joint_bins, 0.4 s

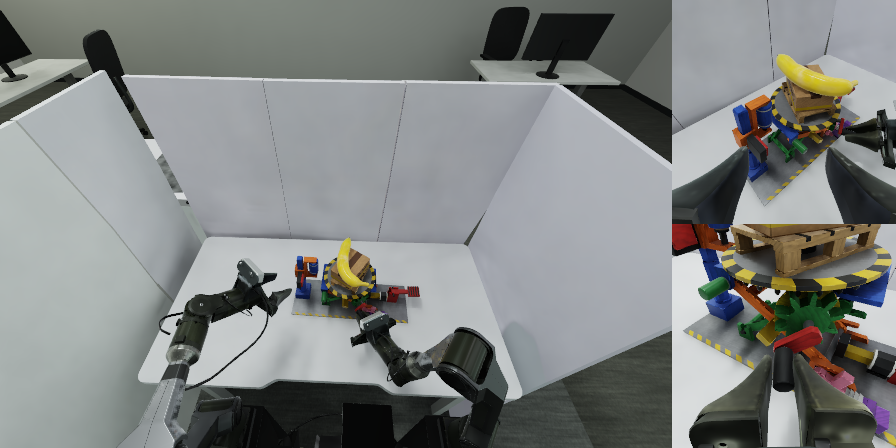R joints 56 110 -26 29 -57 -6, 290 -40 97, 80 46 -38, 49 -87 -1, 16. L joints 9 57 -43 -62 51 82, 278 193 297, 65 -59 -48, -67 -74 0, 61. Camera -95 19 944, 68 4 -73, 5 -100 0

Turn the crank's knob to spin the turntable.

132 121 126 135 134 122 29 128 128 128 128 128 128 159
